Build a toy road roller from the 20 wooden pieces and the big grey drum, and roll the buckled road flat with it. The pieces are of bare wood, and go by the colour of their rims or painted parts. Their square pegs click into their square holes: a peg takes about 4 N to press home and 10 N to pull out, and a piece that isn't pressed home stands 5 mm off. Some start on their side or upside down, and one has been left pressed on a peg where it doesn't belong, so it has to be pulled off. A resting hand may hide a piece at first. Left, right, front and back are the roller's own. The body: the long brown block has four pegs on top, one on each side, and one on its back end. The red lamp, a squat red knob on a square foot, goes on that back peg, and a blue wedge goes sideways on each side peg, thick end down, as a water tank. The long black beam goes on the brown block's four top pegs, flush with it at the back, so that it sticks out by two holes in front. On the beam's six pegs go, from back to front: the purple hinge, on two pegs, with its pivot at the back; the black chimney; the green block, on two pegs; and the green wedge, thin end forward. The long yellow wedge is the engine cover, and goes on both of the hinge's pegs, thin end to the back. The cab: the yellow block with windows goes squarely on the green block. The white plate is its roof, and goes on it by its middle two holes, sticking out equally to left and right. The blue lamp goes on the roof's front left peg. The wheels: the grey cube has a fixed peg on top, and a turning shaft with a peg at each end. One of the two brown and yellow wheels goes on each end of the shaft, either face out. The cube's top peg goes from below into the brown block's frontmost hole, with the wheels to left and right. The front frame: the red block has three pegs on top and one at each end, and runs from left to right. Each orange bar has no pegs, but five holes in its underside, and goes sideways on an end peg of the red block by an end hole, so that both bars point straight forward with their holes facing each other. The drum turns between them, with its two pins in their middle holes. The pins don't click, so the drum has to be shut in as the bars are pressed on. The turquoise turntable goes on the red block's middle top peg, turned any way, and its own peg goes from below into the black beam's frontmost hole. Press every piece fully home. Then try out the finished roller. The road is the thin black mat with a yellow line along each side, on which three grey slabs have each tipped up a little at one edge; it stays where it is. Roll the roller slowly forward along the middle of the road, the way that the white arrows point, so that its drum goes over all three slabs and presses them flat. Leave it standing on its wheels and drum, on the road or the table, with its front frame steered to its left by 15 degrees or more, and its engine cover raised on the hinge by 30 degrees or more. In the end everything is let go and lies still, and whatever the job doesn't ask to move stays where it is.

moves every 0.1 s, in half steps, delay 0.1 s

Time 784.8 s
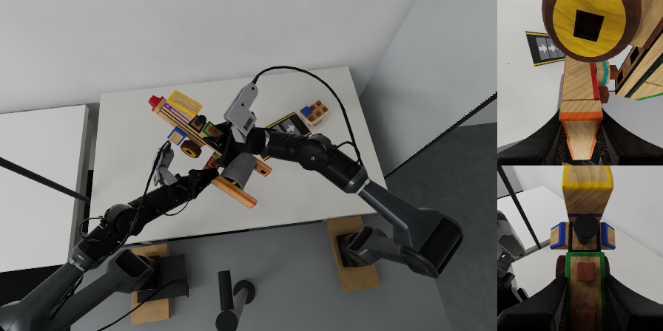C567 R475640329417544534542510590031 L476660312570542558545411511031

L503488502
L503490502
L502492501
L504492498
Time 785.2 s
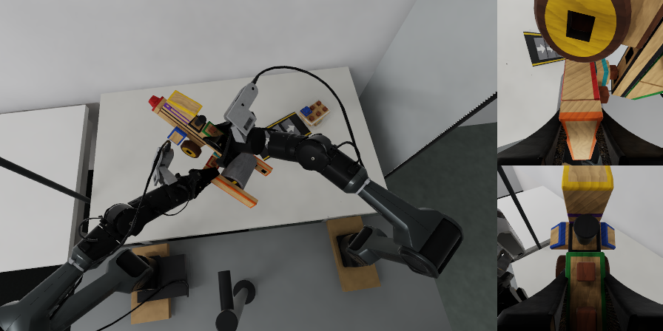C567 R475640329417544534542510590031 L476659312570542558545411510031

L504492493
L506490492
L504486493507498497490
L503482495509498497490
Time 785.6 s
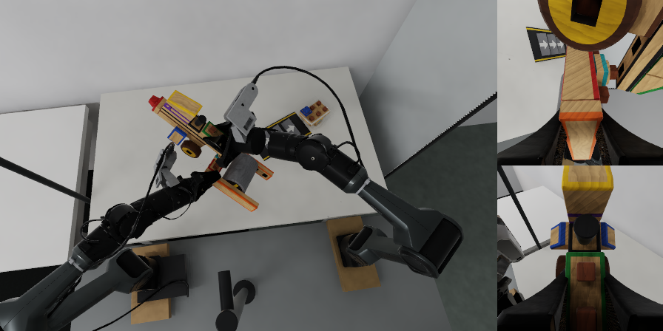C567 R475640329417544534542510590031 L477661310570544556546412512031

L502478497512498496490
L500478500512498496490
L499480504511498495490
L499480504511498495490
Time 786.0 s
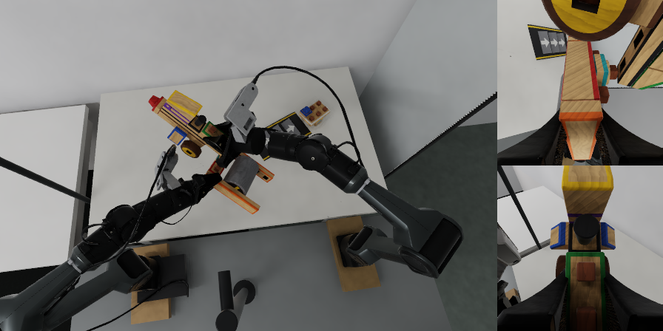C567 R475640329417544534542510590031 L477661309569545556547412513031

L499478504512498496490
L498478506512498496490
L498482506511498495490
L499484504509500497490
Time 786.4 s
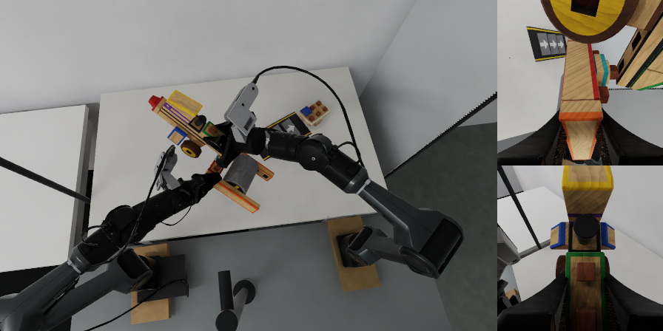C567 R475640329417544534542510590031 L477660309569544558546412512031

R499504502 L501486503507500497490
R499504502 L501488503
R499504502 L501490503
R499506502 L501490503
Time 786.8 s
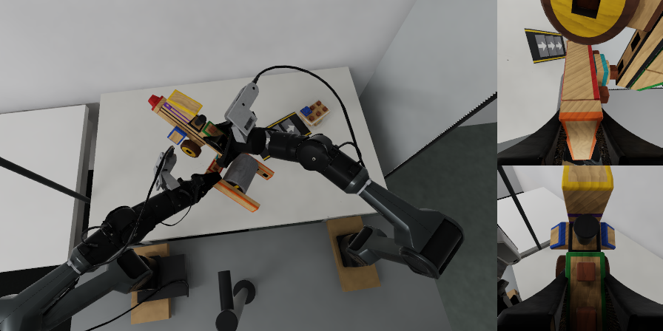C567 R475639329416543534542510590031 L477660309569543558546412510031

R499506502 L502490501
R499506502 L502492501
R499506502 L502492501
R499506502 L500492500
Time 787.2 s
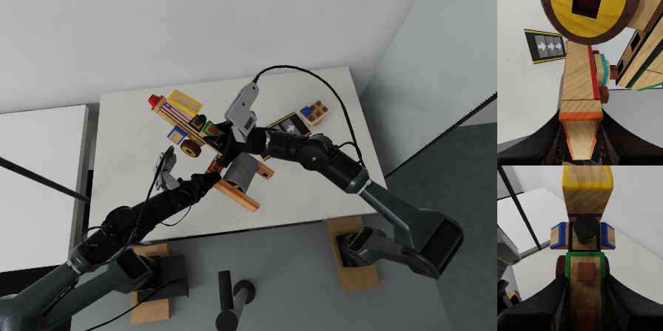C567 R475639329416543534542510590031 L477660309569542559546412510031

R499506502 L500492500
R499506502 L500494500
R499506502 L502494501
R500506500 L502494501
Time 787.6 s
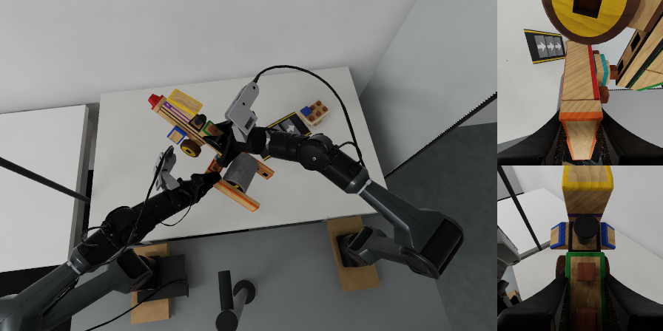C567 R475639329416543534542511590031 L477660309569542559545411510031

R500504500 L500494500
R499504502 L500496500
R500504500 L502496501
R500504500 L502496501
R500504500 L500496500
L500496500
R500502500 L499498502
R500498500 L498502503500498500490
R501496498502500501490 L496504502499498502490
R501494498 L496506502
R501496498 L494510501
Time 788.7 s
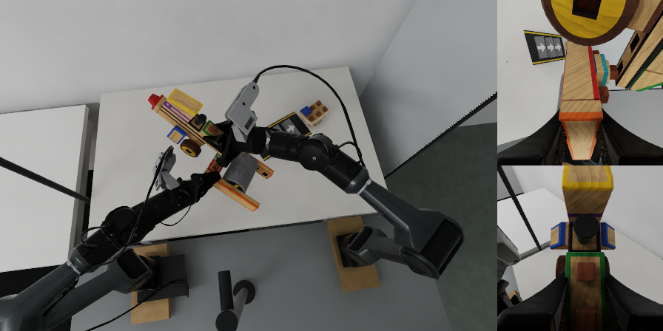C567 R475639329416543534542511590031 L477660310569542559546412509031

R503496499 L493516503
R503496499 L490514508
R503496499 L485514512
R501496498 L484512513
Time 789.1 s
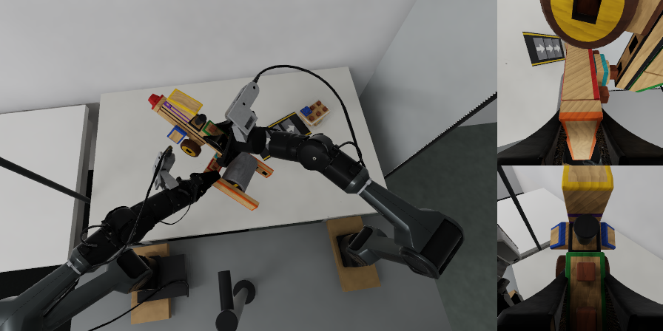C567 R475639329416543534542510590031 L476659311569540560545411508031

R501496498 L488516511496500502490
R501496498 L493522503492502502490
R501498496 L498520499490502501490
R501500496 L503518495488502499490
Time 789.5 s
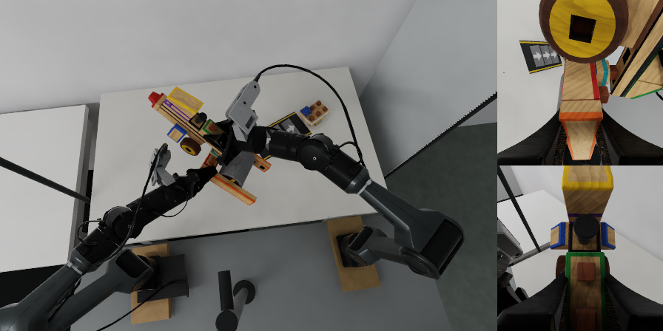C567 R475638330416542535543511590031 L475658313569538561545411504031

R501502496 L504520493486502500490
R501502496 L503520495486500500490
R499504497 L502520494486500500490
R499502497 L503520495486500500490
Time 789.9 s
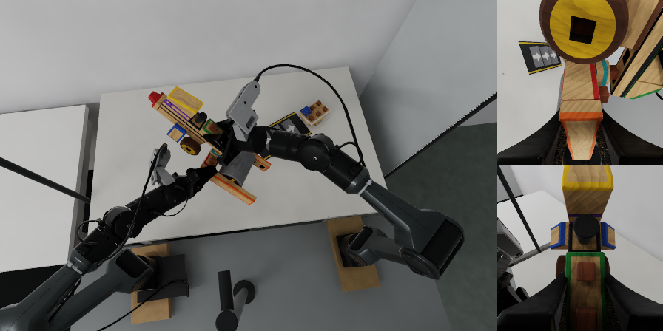C567 R475638330416542535543510590031 L475657313569537562545411504031

R499502497 L503522495487502501490
L503522495487502501490
L503520495489502502490
L502518494490502501490
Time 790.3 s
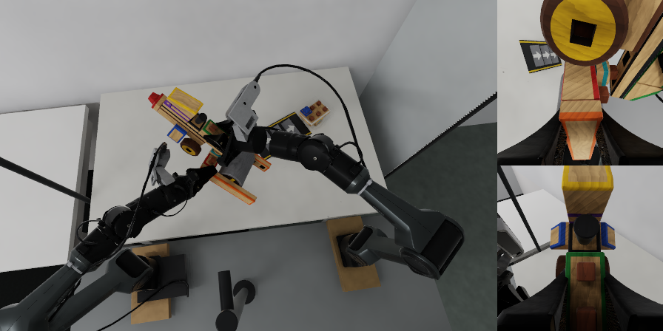C567 R475638329416543534542510590031 L475658313569538561544411506031

L501516496492502502490
L501514496494502501490
R499496502 L502514497
R501494503 L502512497
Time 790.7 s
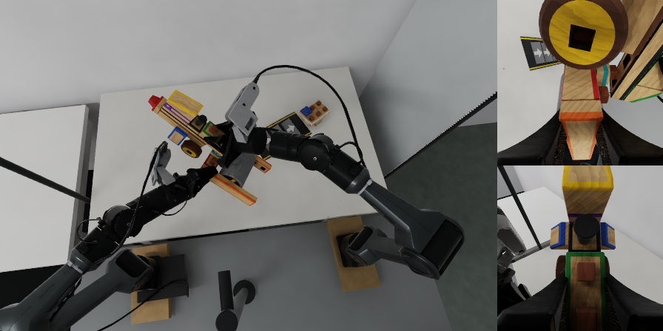C567 R475639329416543534541510590031 L475658313570539560544410507031

R501494503 L501512496
R499494504 L501510496
R501494503 L499510497
R501494503 L499510497
R501494503 L499510497
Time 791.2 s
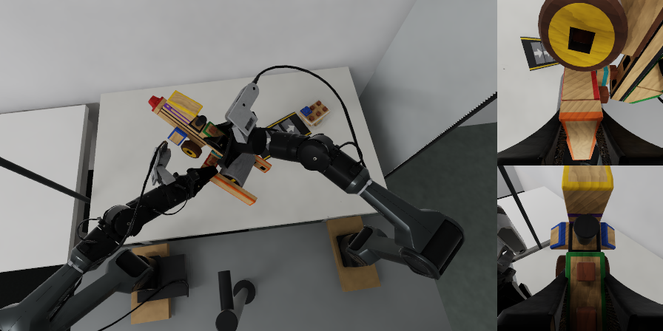C567 R475639329416544533541510591031 L475658313570539560544410507031

R501494503 L499508497
R501494503 L499504497
R501494503
R501496503
